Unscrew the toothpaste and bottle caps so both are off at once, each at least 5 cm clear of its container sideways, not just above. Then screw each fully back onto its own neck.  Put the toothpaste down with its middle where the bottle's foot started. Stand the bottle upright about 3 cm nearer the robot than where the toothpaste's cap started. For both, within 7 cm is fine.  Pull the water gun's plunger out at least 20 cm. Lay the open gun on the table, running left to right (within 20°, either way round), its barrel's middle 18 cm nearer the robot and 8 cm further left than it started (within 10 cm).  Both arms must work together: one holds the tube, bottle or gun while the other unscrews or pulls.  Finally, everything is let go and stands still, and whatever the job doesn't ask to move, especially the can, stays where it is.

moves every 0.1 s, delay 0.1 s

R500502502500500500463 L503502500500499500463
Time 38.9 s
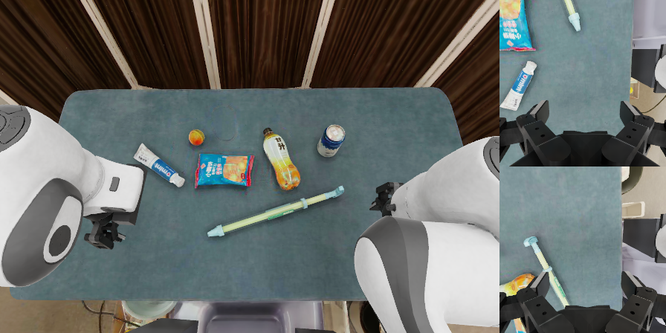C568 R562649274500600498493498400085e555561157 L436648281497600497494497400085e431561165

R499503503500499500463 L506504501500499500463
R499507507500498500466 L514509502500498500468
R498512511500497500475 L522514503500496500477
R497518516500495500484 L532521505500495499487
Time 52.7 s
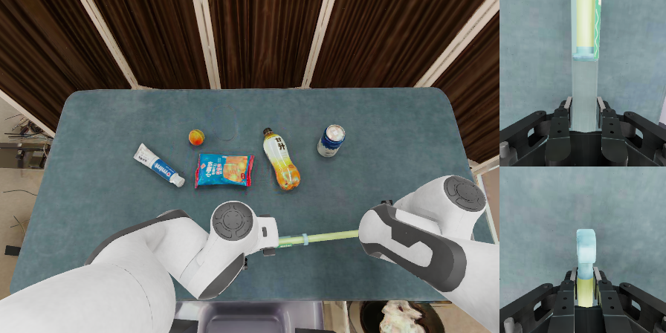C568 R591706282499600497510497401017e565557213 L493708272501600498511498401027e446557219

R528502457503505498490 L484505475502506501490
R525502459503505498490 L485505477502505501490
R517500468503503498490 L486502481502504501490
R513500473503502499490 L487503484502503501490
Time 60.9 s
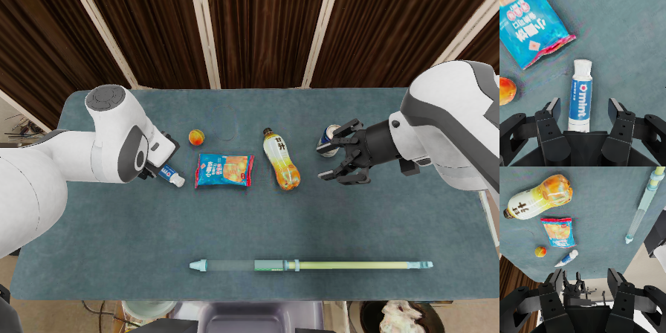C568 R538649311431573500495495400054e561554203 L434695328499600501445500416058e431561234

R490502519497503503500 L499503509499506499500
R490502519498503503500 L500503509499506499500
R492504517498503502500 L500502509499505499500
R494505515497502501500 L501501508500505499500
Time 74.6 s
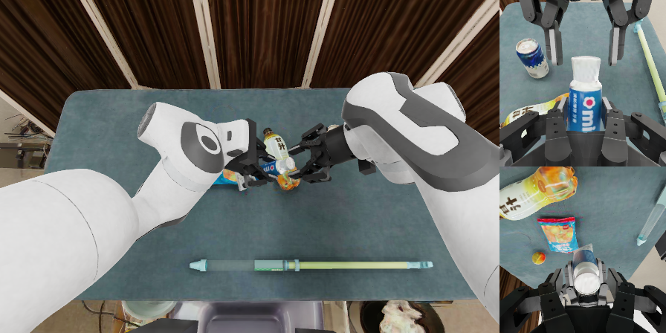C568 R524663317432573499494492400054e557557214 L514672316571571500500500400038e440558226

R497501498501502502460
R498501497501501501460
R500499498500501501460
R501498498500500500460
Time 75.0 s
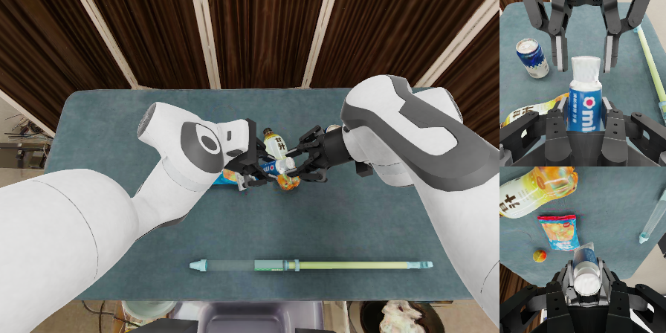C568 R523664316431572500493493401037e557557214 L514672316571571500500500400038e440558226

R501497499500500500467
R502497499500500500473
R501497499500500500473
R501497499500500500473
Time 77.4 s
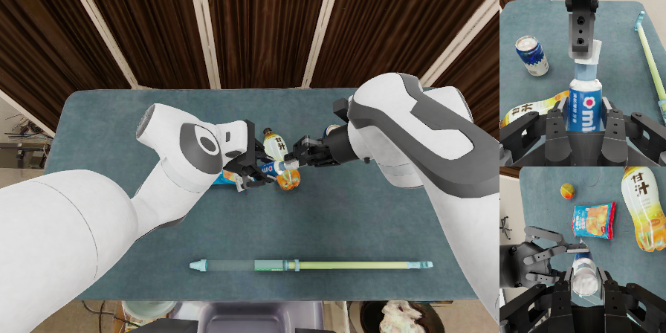C568 R524660317430571503571570497028e558556212 L513673316570571500501499400038e440558226

R525484495499496498490 L504497500
R531480496499497497490 L504497500
R535485496498497494490 L503500499500499501490
R537492496497498492490 L501504499499498502490
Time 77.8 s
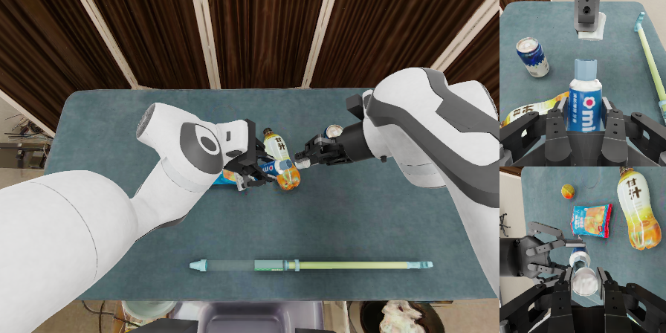C568 R531656316431573503573569501028e559555209 L513672316571571500501500400038e440558226

R536506495496499490490 L499510497498496505490
R535518494496499488490 L497515495497494508490
R533529494496499486490 L496524491496493512490
R531537495496500485490 L495530487495491515490
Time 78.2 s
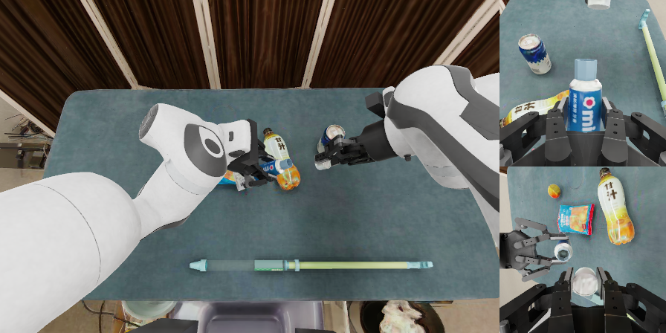C568 R543655315438579502579561502028e560555206 L513673317568574503504500400038e441558225

R529544496497500485490 L494534485494490517490
R528548496497500485490 L493537485494488518490
R527550496497501484490 L492538485494488518490
R527551496497501484490 L492539486494488518490
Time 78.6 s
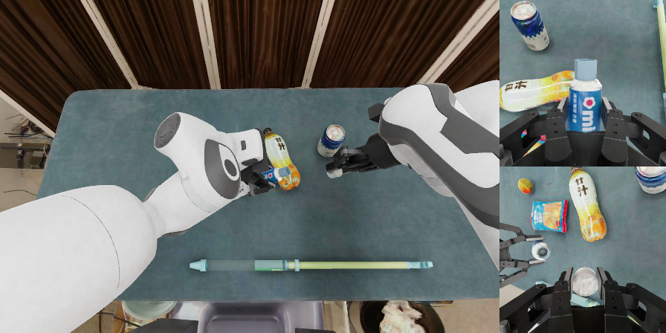C568 R551665313450587502587550502028e561555207 L512681313554584505514497401038e443559225

R525551497497500484490 L492540486494487518490
R523550497497500484490 L492540487494487518490
R521551498497500484490 L491541488494487518490
R519551498497500484490 L491541490495487518490
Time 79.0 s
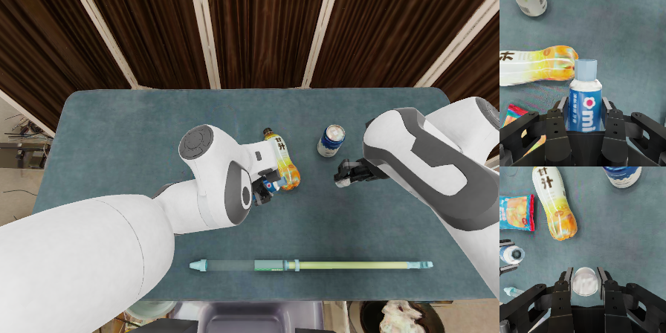C568 R559677311463593502593537501028e560556211 L510690309538592505525495403038e445560228

R518552498497500484490 L491542491495486518490
R517553498497500484490 L492542492495486518490
R516553499498500484490 L493542493495487517490
R515554499498500484490 L495541496496487516490
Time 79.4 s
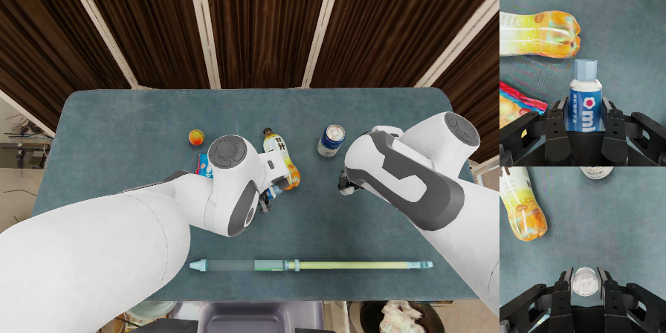C568 R565690309477597501597523501028e560557217 L508699306519598504538496407038e449562232

R512553500498500485490 L497540499496489514490
R509550500498500486490 L497537500496491513490
R506541502498500489490 L497530501496493510490
R505536503498500491490 L496525502496495508490
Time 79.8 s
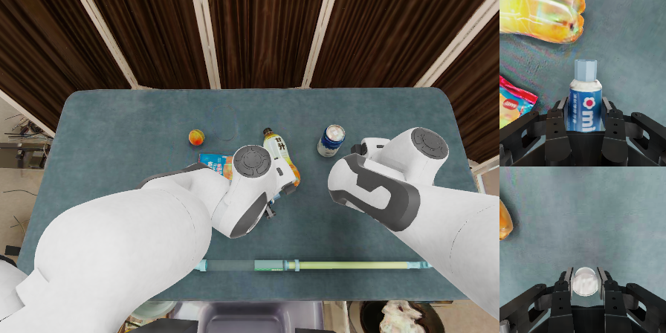C568 R569702308490600501600510501028e559560224 L507708304507600503547499412038e454565236

R504532503499500492490 L496522503497496506490
R505529503499500493490 L495519503498497506490
R504526503499500494490 L495518502498498505490
R504523502499500495490 L496516501498498505490
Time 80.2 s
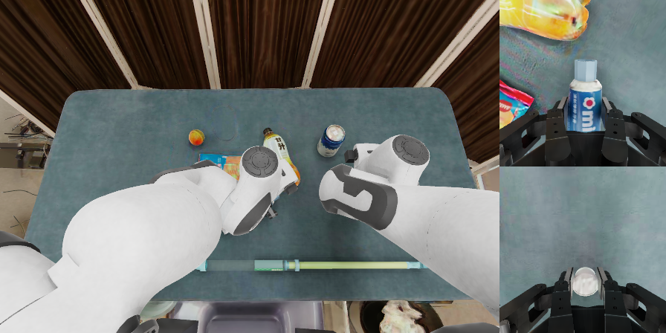C568 R570709308496600501600504501028e558563230 L507712304504600502550500413038e457568238

R503521502499500496490 L496515501498499504490
R503520503499500496490 L496514501498499504490
R503519503499500496490 L495514501498499504490
R502518503499500497490 L495514501499499504490
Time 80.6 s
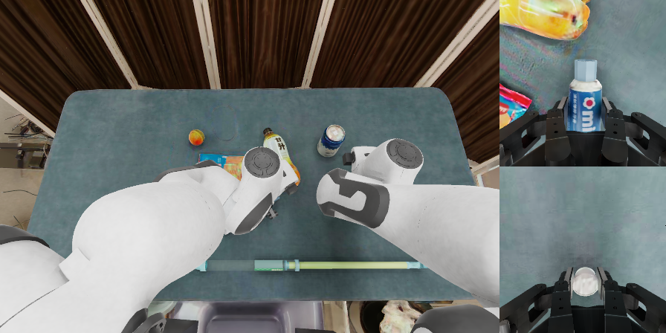C568 R571713308497600501600503501028e557564233 L507714305503600501550500413038e458569240

R501517503499500497490 L495513500499499503490
R501516503499500497490 L495512500499499503490
R500514504 L496511501499499503490
R500513504 L496511501499499503490
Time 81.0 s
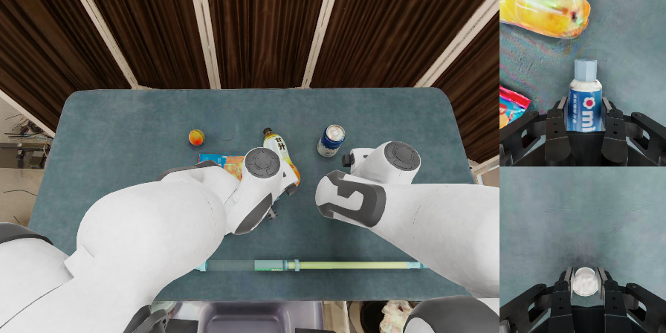C568 R571714308498600501600502501028e557565234 L507715304502600501550500413038e458569240

R500512504 L496511501499499503490
R500511504 L496510501499499503490
R500511504 L497509501
R500511504 L498506500
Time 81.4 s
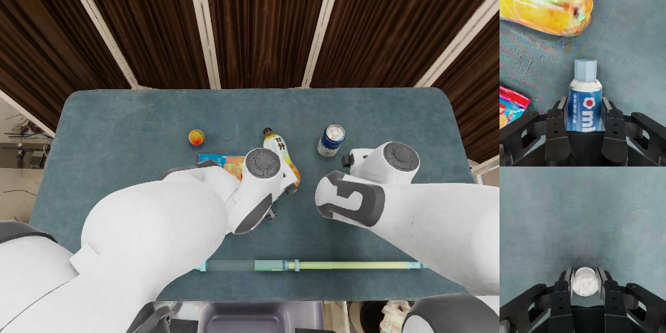C568 R571715308498600501600502501028e557566235 L507716305501600501551500414038e459570241

R500510504 L499503500
R501507504 L499503500
R503504504 L499503500
R503500503 L499503499
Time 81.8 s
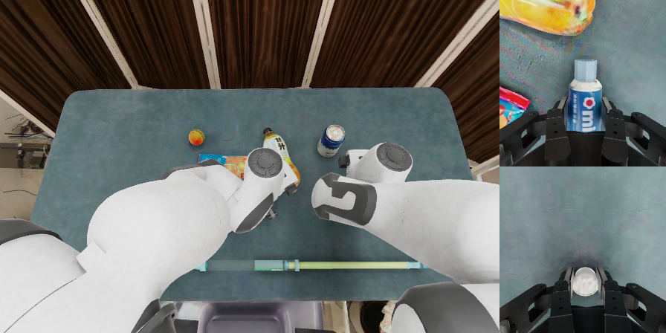C568 R570717308500600500600500501028e556567237 L507717305500600500551500414038e460571241

R503500502 L499503499
R503500502 L499502499
L499502499
R500500499499500500527 L499501500500500500520
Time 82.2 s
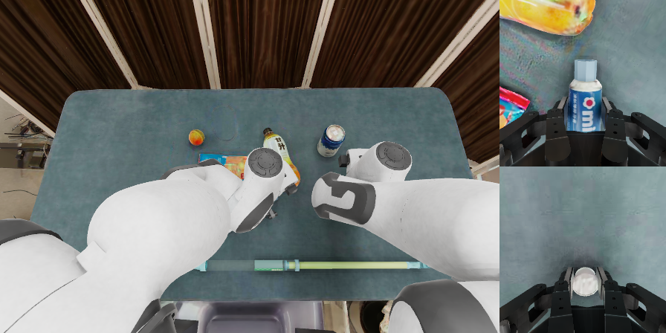C568 R571717309500600500600500501028e556567237 L507717305500600500551500414038e460571241

R499500498499500500527 L500500500500500500520
R498500498499500500527 L500500500500500500520
R498499497499500501519 L500498500500500500512
R497495497500500501511 L501493500
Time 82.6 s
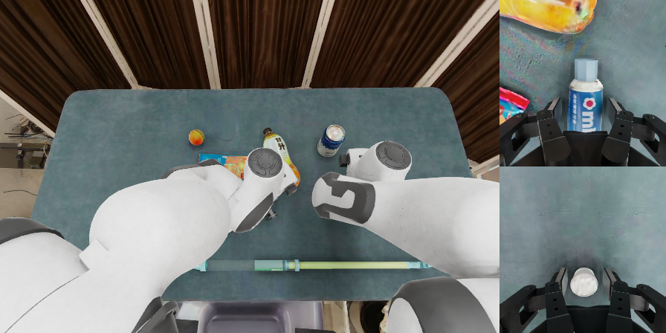C568 R571718309501600500600499501048e556567238 L506718305499600500551500414057e460571242

R497491497 L501488500
R497483497500501501500 L501479500500499499500
R497476497 L501471499500498500500
R496465496499505501500 L501461499499493500500
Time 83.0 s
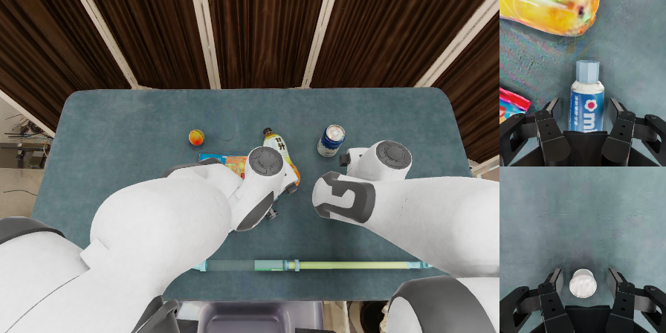C568 R572717310501600501600499501054e556567237 L506717306499600500551500414058e460571241

R495457494499508502500 L502454500498489500500
R494450494499513502500 L504452502497484500527
R495447493499516502500 L505454504496480500527
R496447492499519502500 L509459506496476499523
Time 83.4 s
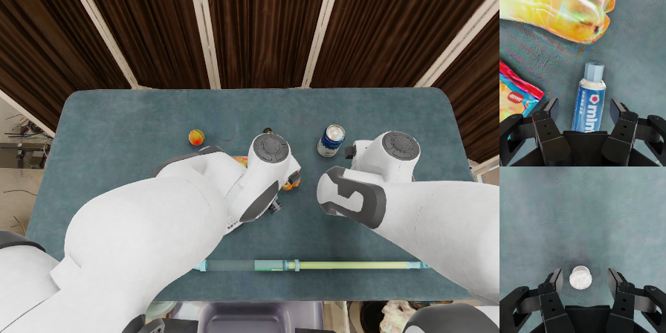C568 R573708311502600501600498492054e556564231 L507708308497600498560500420067e458568238

R496448492499521503500 L511463508495475499513
R497449492499523503500 L514467510495474499500
R498450493499523503500 L515469512494473499500
R498451493499523502500 L517472514494473499500
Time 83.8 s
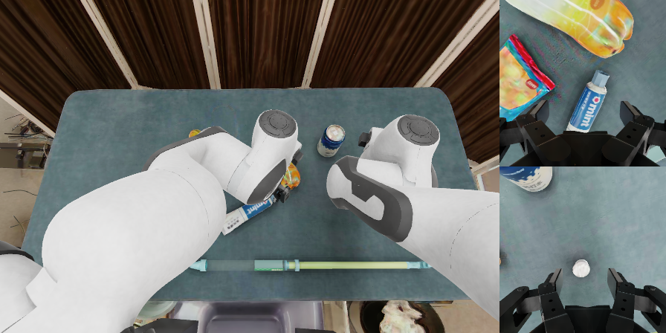C568 R574695313502600501595499470054e558559222 L509699312496600494578499438085e457567237

R499452494499523502500 L519475516494473499500
R499452494498523502500 L521479518494473499500
R499452494498523502500 L522482519494474498500
R500452495499523502500 L523484521493474498500
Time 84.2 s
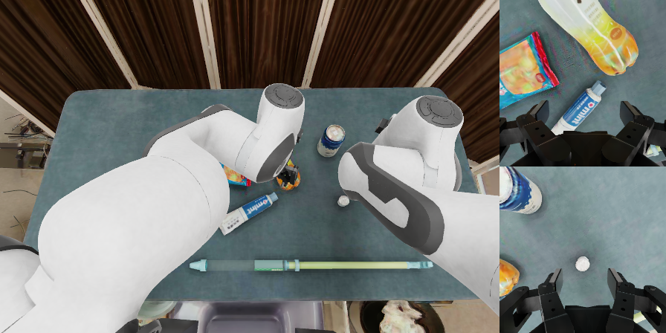C568 R575683314502600501585499448054e559557215 L512691318497599489592499462085e458568238

R501453495499523502500 L524485522493474498500
R501453494499523502500 L525486523493473498500
R502453494498523502500 L526487524494473498500
R503453494498524502500 L526490524494473498500
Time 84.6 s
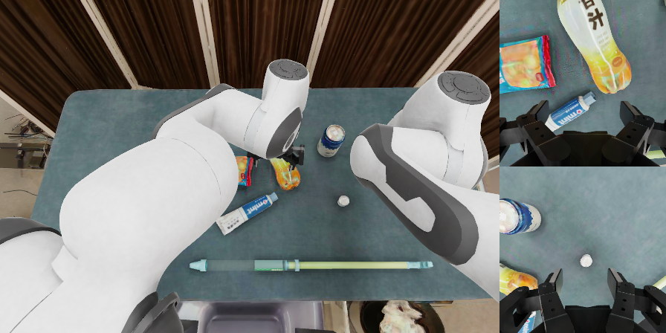C568 R576671316501600501570500429054e561555209 L516688325499599484599499488085e461572243

R504454494499523502500 L526493524493474498500
R502466493499516501500 L522495517494482498500
R501469492499514501500 L520499515495484498500
R499472491498513501500 L518501512495485497500
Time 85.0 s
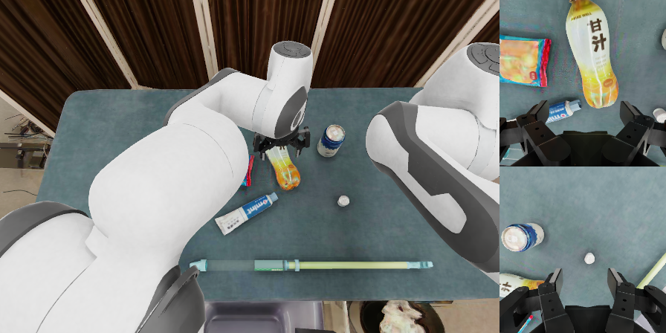C568 R579660318501600502553501415054e561555206 L520687332502598480599501512085e464578248

R498473491498512501500 L517501510496485497500
R497477491498509501500 L515500507496489496500
R497479491498508502500 L513500505497491496500
R497482490498507502500 L512500503497492496500
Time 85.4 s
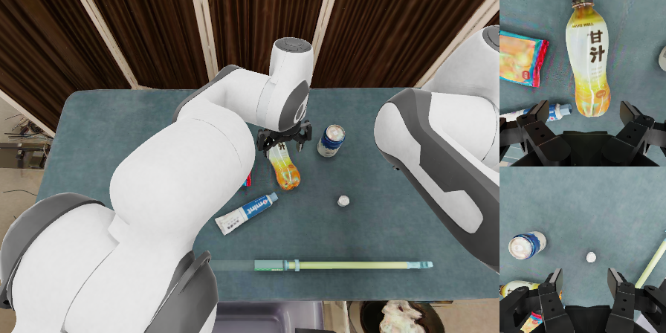C568 R580654318501600501542501409054e562555204 L522689335504598478597502524085e466582251

R497483490498506502500 L511499502497492496500
R496483490499505502500 L511499502497492496500
R495484490499504502500 L510498501497494496500
R494484490499504502500 L510499500497495496500
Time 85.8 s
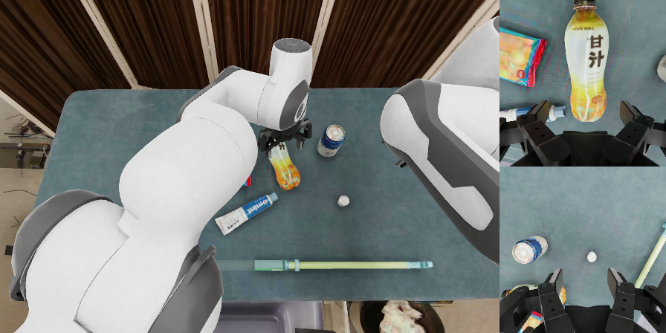C568 R581651319501600501536501407054e562555204 L523691337505597478595503531085e467584253

R494483490499505502500 L509500499497495496500
R493486489498503502500 L509498499498496496500
R493488489 L508496499498497496500
R493491489 L508494499498498495500
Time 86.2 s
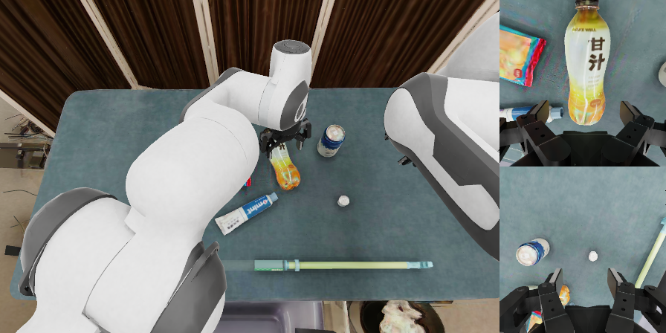C568 R581649319501600501532501405054e562555204 L523693337505597477594504535085e467586254

R493492489 L508493498498499495500
R493493489 L508492498498499495500
R493493489 L508492498498499495500
R494493491 L506493498499500496500
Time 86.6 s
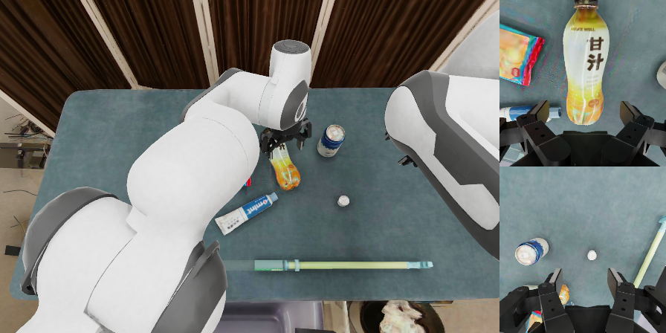C568 R581648319501600500531500405054e562555203 L524693337506597476593503536085e467586254

R495495493 L503495498
R496497495 L500497498
R497501497 L499497498
R498503498 L498497498
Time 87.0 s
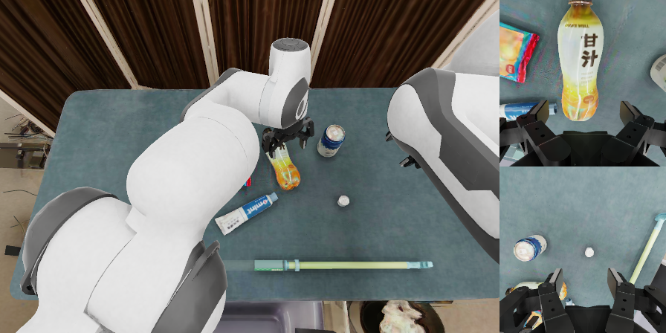C568 R580645317501600499532499405054e562554202 L526692337509597476593501537085e467586254

R498504499 L498498498
R498504499 L498498498
R499502501 L498498498
L498499498
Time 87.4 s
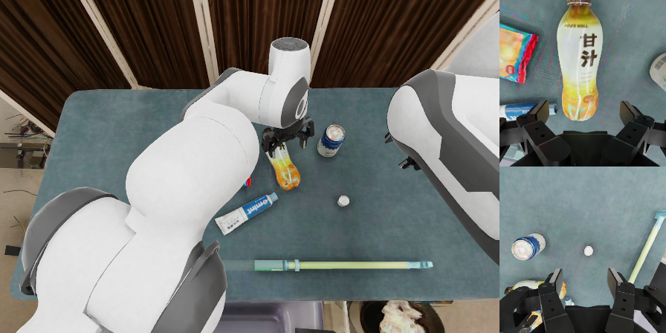C568 R579646316500600499531499405054e562554201 L526692337509597476593500536085e467586254

R500500502 L498499498
R501500502 L498500498
R501500502 L498501498
R501500502 L499501498
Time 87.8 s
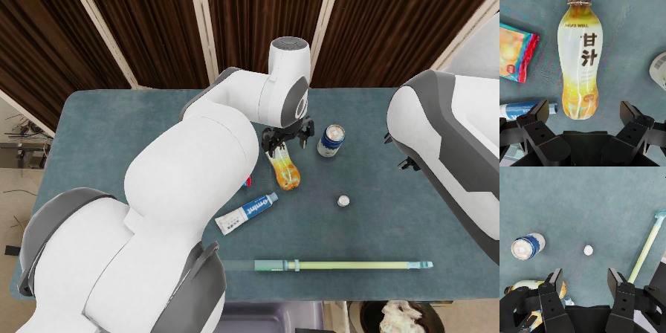C568 R579646316500600499531499405054e562554201 L526691337509597476593500536085e467585254

R501500502
R501500502
hold
hold
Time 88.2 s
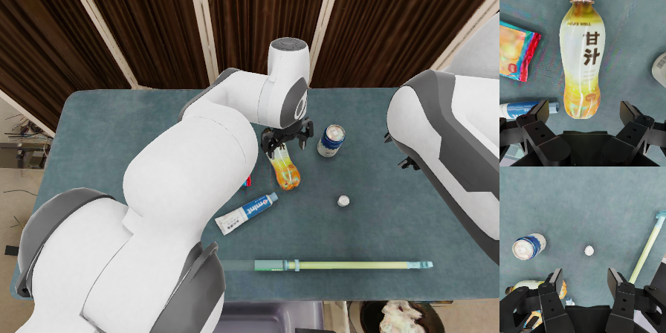C568 R579646316500600499531500405054e562554201 L525691336509596475593500536085e467585254

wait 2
L499512500
L497523499
L497532499500501500500
L498538500
L500541502
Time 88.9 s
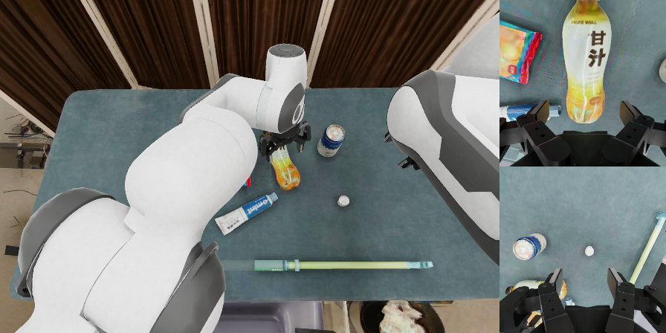C568 R579646317500600500532500405054e562554201 L524696335508596475594501535085e467586254

L503543504
L505543505
L506542506
L506535506
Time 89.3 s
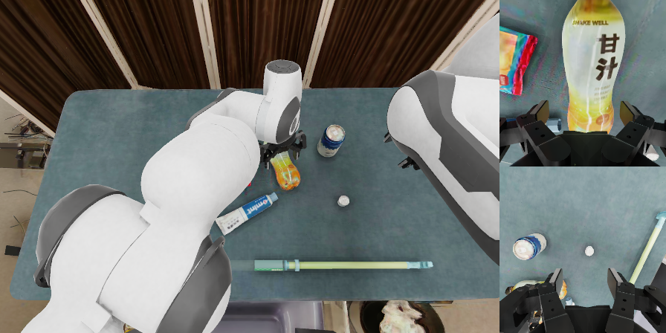C568 R579646317500600500532500405054e562554201 L522706334508596475594502535085e469589256

L506528507
L506518507
L507511508
L507507508
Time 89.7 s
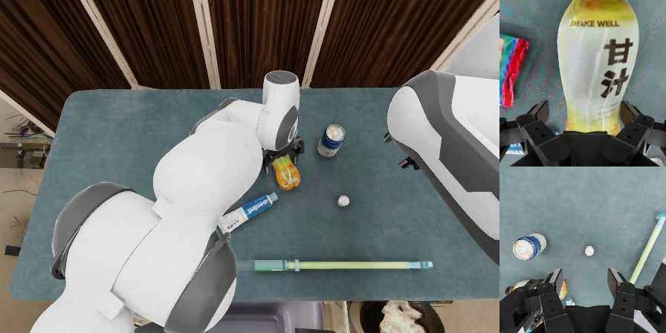C568 R579646317500600500532500405054e562554201 L522713334507596475594502535085e470592258

L508506508
L508506508
L508506508
L507506507
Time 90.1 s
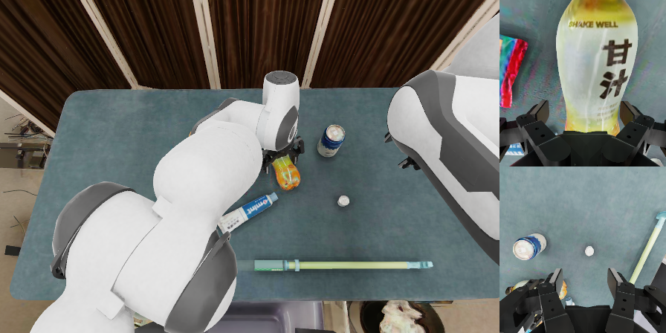C568 R579646316500600500532500405054e562554201 L523713334508596475594501535085e470593258

L505506506
L503504504501500499460
L501502502500500500460
L500500501500500500460
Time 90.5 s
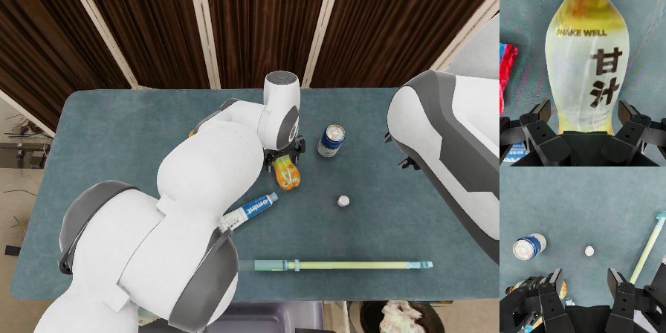C568 R579646316500600500532500405054e562554201 L524715336509597475594500535076e470594259

L500498500500500500460
L499498499500500500460
L499498499500500500460
L499498499500500500460
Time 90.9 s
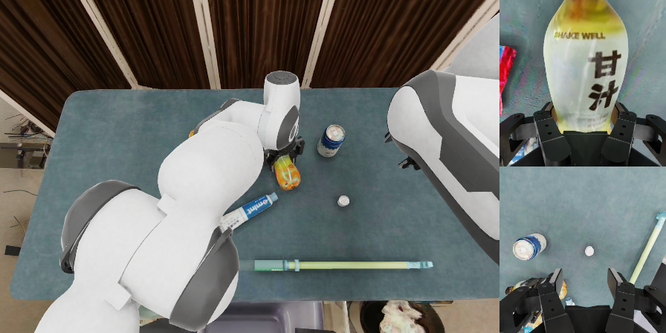C568 R579646316500600500532500405054e562554201 L524715336509597476594500535059e470595259

L499498499500500500460
L499498499
L499498499
L499498499
L499498499
L499494499
L499490499
L499481499501502500490
L499473498501503500490
L498465498503508499490
